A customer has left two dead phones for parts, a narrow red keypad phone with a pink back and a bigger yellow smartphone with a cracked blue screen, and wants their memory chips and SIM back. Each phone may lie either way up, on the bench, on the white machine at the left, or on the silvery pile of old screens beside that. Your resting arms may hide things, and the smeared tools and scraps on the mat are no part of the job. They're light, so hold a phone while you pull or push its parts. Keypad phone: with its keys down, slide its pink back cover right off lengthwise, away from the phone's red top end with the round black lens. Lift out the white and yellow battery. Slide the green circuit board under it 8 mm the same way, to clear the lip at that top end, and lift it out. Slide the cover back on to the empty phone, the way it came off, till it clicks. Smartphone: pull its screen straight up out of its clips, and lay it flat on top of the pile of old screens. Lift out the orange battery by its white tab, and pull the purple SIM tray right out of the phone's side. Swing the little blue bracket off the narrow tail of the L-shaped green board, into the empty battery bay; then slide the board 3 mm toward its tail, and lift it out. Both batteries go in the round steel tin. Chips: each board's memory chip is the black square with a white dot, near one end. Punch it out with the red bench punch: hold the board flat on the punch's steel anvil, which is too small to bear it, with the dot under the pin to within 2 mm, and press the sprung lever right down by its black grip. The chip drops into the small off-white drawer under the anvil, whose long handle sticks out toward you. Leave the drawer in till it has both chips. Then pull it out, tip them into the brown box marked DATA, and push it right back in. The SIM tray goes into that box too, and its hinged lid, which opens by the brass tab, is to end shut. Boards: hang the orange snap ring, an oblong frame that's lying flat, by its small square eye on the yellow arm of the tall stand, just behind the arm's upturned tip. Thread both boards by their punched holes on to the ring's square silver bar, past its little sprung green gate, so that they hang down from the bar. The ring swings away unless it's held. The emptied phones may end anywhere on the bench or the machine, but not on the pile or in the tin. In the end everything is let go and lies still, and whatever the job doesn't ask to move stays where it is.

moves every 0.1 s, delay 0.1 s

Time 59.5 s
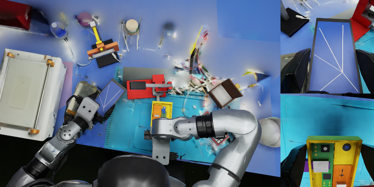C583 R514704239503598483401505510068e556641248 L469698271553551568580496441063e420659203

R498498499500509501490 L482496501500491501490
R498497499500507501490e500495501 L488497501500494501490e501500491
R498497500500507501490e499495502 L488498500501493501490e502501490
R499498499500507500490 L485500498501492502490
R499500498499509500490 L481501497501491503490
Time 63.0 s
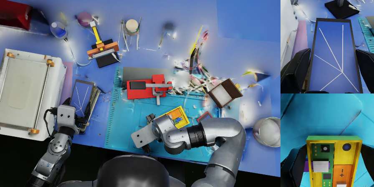C583 R510713246491599495456500590068e553656244 L447701271518549585598500479063e424659191

R498502502
R497502502
R497503502
R497503501
R498504501
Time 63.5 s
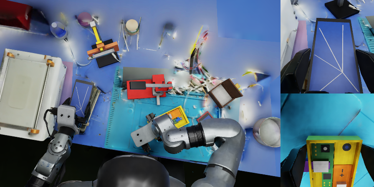C583 R510715247491599496457500590068e553656244 L447701271518549585598500479063e424659191

R498502501
R498500501
hold
hold
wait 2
L500501500
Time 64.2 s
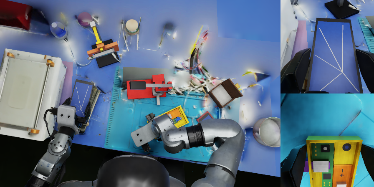C583 R510715247491599496456499590068e553657243 L447701271518549585598500479063e424659191

L500502500
L500503500
L499504501
L498504501
L498504501
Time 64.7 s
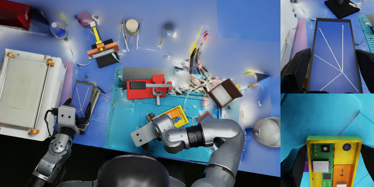C583 R510715247490599496456499590068e553657243 L447702270518549585598500479063e424660191

L499502501
hold
hold
hold
R500500500500501500515 L499500501501500500514
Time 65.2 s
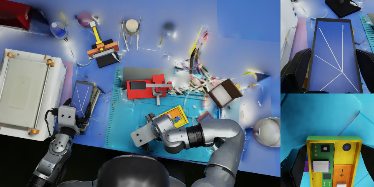C583 R510715247490599496456499590068e553657243 L447703271518549585598500479063e424660191

R500500500500501500515 L499500501501500500514
R500500500500500500512 L499500500500500500511
hold
hold
hold
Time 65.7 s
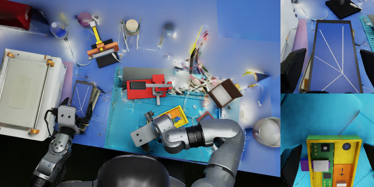C583 R510715247490599497456499590081e553657243 L447703271518549586598501479075e424660191

hold
hold
hold
R501489500 L501489497501501500500
R502477501500501500500 L502477494
R504479502501504501500 L509477495503504500500
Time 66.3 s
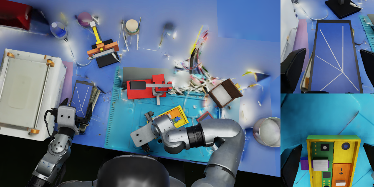C583 R510712248490599498456497590081e554656243 L447701269519549585598501478075e424659191

R506488501500506502500 L514483500505506500500
R507495501500507503500 L516490502505507500500
R507496502500507503500 L517492501505507501500
R505496502501507504500 L519493500504508501500
R505496503501507503500 L517494499504507501500
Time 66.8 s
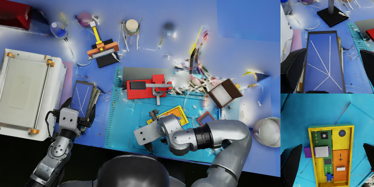C583 R512708248486599500464495593081e557654242 L453695269525544586595503470075e423656190

R505497503501507503500 L518495499503508500500
R506498503500508504500 L519496499503509500500
R507499503500509504500 L520496500504510501500
R506498504501509505500 L520497499504510501500
R504498504501508504500 L518497499503509501500
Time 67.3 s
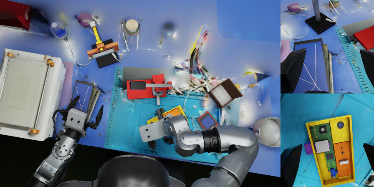C583 R515708249481598503476493597081e562655237 L460693270535540584591506459075e422657192

R505498504501509504500 L518498499502510501500
R505498504502510505500 L519499499502511502500
R507499504502511505500 L520501499502512502500
R506498505502510505500 L519502498501512502500
R505498506502511505500 L517505498500513502507
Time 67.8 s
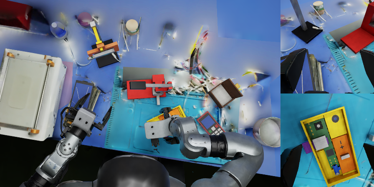C583 R518708251475596508491489599081e565657231 L468691270548537580583510445075e422658196

R505498505502512506500 L517508498499514503507
R506498505502514506500 L517510498498515503500
R505498505501510504500 L512508497498510503500
R504497505501509504500 L510511496496510503500
R504499504501510504500 L511512495496511503500
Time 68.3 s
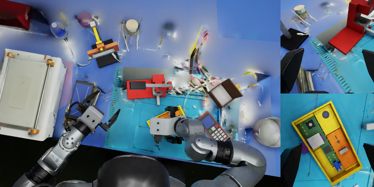C583 R519707253470594516507486599081e568660225 L474694270560540569572512431081e421660201

R505500503501513506500e502511480 L513514496495514503500
R504499503501510504500e500509484 L509513495496510503500
R504498505502509503460 L508513494495508502500
R503497505503508503460 L509514493495508502500
R503499502501509504463 L511514493495509502500
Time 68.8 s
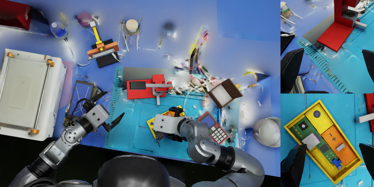C583 R521707254466592521523486596050e568663219 L479698268568545557560510420081e421661205

R503499503502509504482 L512515492495509502500
R503499503502508503493 L510514492495508501500
R502500502501507503500 L511512491495506501500
R502500502501506502500 L512510490496504500500
R502500501500506502500 L514509489497504500500
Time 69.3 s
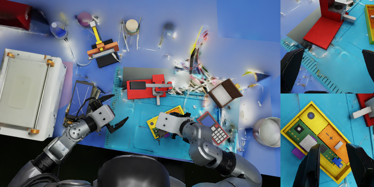C583 R522707255465590527534485593033e567665215 L483702265572550548552507415081e422663208

R503501500500506502500 L516507490498504500500
R502500500500506502500 L516507490497505500500
R502500500501506503500 L516507489497505500500
R501500500501506503500 L515508489497505499500
R502501499500505502500 L513506491498504499500
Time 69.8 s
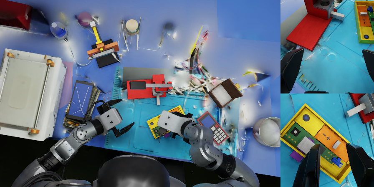C583 R523707255464588531543486589033e566667212 L489706261575552540546503411081e424666209

R500499500501504502500 L513505491
R501500500500505502500 L513504490
R501501499500506502500 L516503489
R502501500500506502500 L517502489499502499500
R502501499500506502500 L517503488
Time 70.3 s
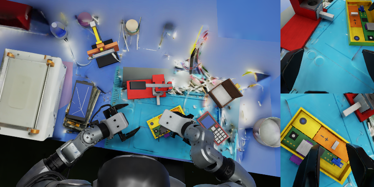C583 R523707256463586535550487586033e565668210 L494708257576552538544501410081e426668209

R502501499500506502500 L517502488
R502501499500505502500 L518502488500502499500
R502501499500504501500 L516501490
R501500499501504502500e494506491 L515501490
R500500498500504502500e493506490 L514500491501502499500
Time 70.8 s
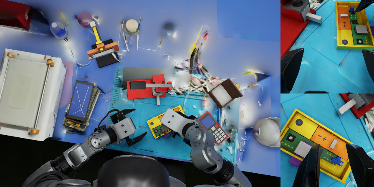C583 R524707257464585539557487581033e563670207 L500709253577552537543500410081e429671208

R500500499500504502500 L515499491
R501500499500504501500 L514499491e508507494
R501502497500504501500 L513498492500501498500e508507494
R501502497500503501500 L511498492
R500501498500502501500 L509499494
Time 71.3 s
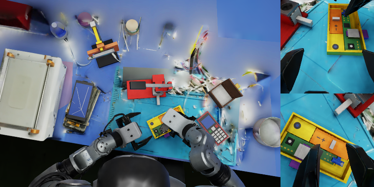C583 R524707257464584541562488578033e561672205 L504709251577551537543500410081e432673206

R499500498500502501500 L511499493
R499501497 L511499493
R500501497499502501500 L510499493501501499500
R500501497 L509498494
R500501497499502501500 L509497494
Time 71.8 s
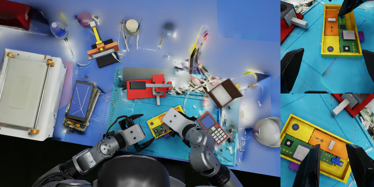C583 R524706258465583543564488576033e560672203 L506709249577551538543501410081e433675206

R499502496e494504493 L509497494
R499502496499502501500e493504492 L509498493
R500502497 L509498493
R500503496499501501500 L509498494
R499502496 L509498494
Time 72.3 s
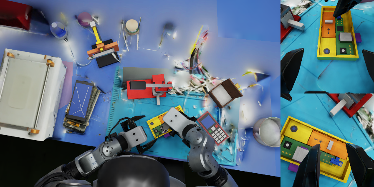C583 R524706258465582545566488574033e558674202 L508709248577551538543501410081e434675206

R499502496 L508498494
R500502497500508503500 L507498495
R501502498501515507500 L506498496
R502501499501520509500 L506497496
R504500500502520508500 L505497496
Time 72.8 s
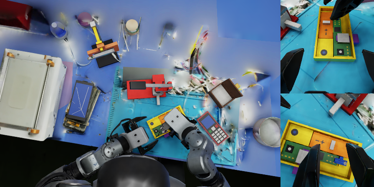C583 R524707257466580551578493562033e552675197 L509709247577551538543501410081e435676205

R503499500503520508500 L505498496
R503499498503520508500e466504475 L505497497
R501499499502512505500e476502484 L505498497
R500499499501505501500 L505498497
R498500498 L505498497
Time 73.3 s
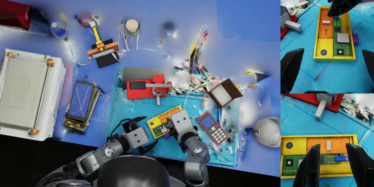C583 R527706258474575561591498541033e542677190 L509709247577551538543501410081e435676205

R495501497 L505498496
R494501496 L505498497
R494501496 L504498497
R494501496 L504498498
R494501495 L503498498
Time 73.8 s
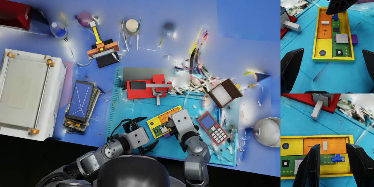C583 R527706258475575562591497540033e542677190 L509709247578551537543501410081e435676205

R494501495 L503498498
R494501496 L503498498
R494501496 L503498498
R494501495 L503498498
R495501496 L503498498
R494501496 L503498498
R494501496 L503499498
R494501495499498502500 L502499499
R494501496
R494501496499498502500
R494501496
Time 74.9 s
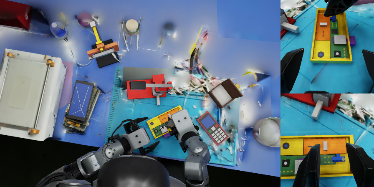C583 R527706258475575562591497541033e542677190 L510709246578550537542501409081e435676205

R494501496
R494501496
R493501495
R493501496
R493501495
R493501495
R493501495
R493501495
R494501495
R495501496
R496501498
R496500498
R497500499
R497500499
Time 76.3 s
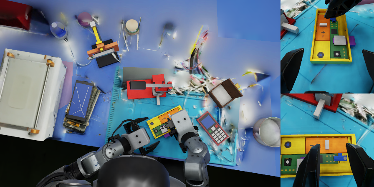C583 R526707257474575561591498541033e542677189 L510709246578550537542501409081e435676205

R498500499
R497500499
R496503499500499501489 L500503500500500499500
R495506500500499501489 L501506501
R495509500500499500494 L501508502499499499500
R495509501 L501509501
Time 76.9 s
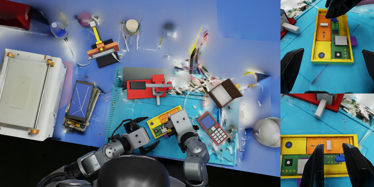C583 R526708258474575561591498542023e541677189 L510710247578549538543501410081e435676205

R496508500 L501507502
R495507500 L501507501
R495506500 L501506501499499500500
R495506499 L501506501
R495506499 L500505501
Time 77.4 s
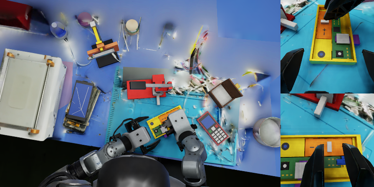C583 R525710258474575561591497542023e540677189 L511712247578549538544499410081e437677205

R496505499 L500505501
R496505499 L500505500
R497505499 L500505500
R497505498 L500505500
R498506498e493499496 L500505500
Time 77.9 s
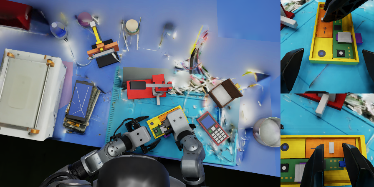C583 R525712259474575561591497542023e540677189 L511714248578550538545499410081e437678205

R498506498e493499496 L500506500
R499506499 L499506500
R500505499 L500506500
R499505499 L500505500
R499504499 L500504499
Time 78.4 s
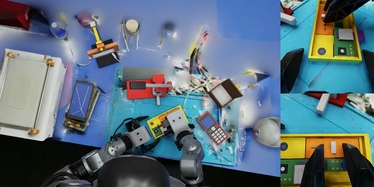C583 R524714258473575561591498542023e538677188 L511716248578550539545499411081e438678205

R498503499 L499502499
R499502498
R499502498
R499502498
R499502498
R499502498
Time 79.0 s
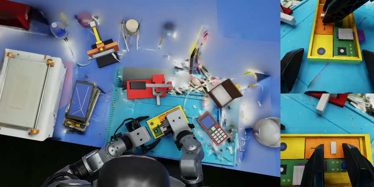C583 R524714259473575561590497543023e538677188 L511716248578549538544499410081e438678205

R499502498
R499501498
R499501498
R499501498
R499501498
R499501498
R499501499
R499501498
R499501498
R499501498
R499501499
R499501499
R499501498
R499502498
R500501498
hold
R499501498
R499501499
R499501498500499500477 L500500500500500499471
R499501498500499500477 L500500500500500499471
R499501499500499500489 L500500501500500500482
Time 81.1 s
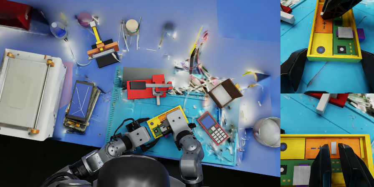C583 R524714259473574561590497543007e538677188 L511716248578549538544499410068e438678205

R499501499499500500494 L500500500500500500485
R499501499499500500494 L500500500500500500485
R500502499499500500494 L500500501500500500485
R500502499
R499501499
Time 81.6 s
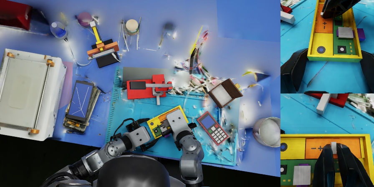C583 R524714259473574561591497542006e538677188 L511716248578549538544499410068e438678205

R499501498
R499501498
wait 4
R501490500
R502478500
R508478502500498500495
R514486505
R517493506500498500495
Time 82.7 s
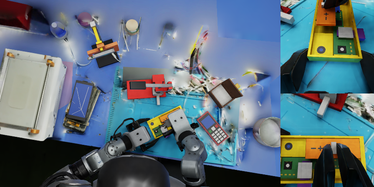C583 R526709258472576559590498544006e541677190 L511716248579549537544499410068e438678205

R517494507
R517494507500498501495
R517495507
R518495507500498500495
R515495506
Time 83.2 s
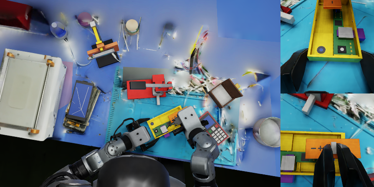C583 R533708260470576557589500546006e546677192 L511716248579549537544499410068e438678205

R516495506
R516495506
R519495507501499500495
R519495507
R520495507
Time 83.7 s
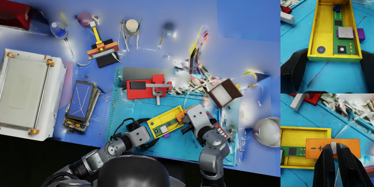C583 R539707261469577556588501548006e550676193 L511716248579549537544499410068e438678205

R519494507501499500495
R520494507
R517494507
R518494506501500500495
R519494506
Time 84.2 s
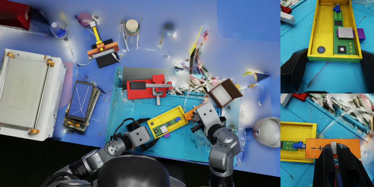C583 R546706262468577555587502549006e554675195 L511716248579549538544499410068e438678205

R521493505
R520493505501500499495
R521492506
R521493506501501499495
R522493506
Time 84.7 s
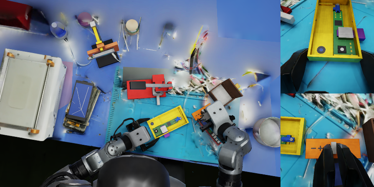C583 R553705262468578553587502549006e558673196 L511716248579549538544499410068e438678205

R519493505
R520492505501501500495
R520492504
R522492504501502499495
R522491504
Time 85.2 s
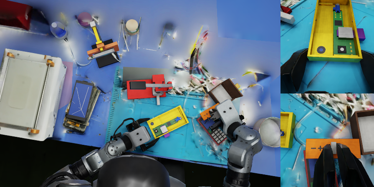C583 R559704262468579552587504549006e560671197 L511716248579549538544499410068e438678205

R522491504501503499495
R522491504502503499495
R522491504502503499495
R521491504
R521491502502502499495
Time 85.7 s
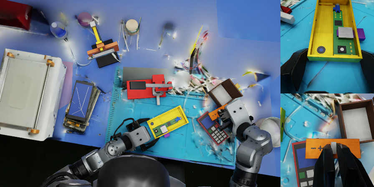C583 R566703261469580552589504546006e563669197 L511716248579549538544499410068e438678205

R521490502502503499495
R522490501502504499495e511489499
R523490500501504499495e511488499
R523490501502504499495
R522490502502504500495
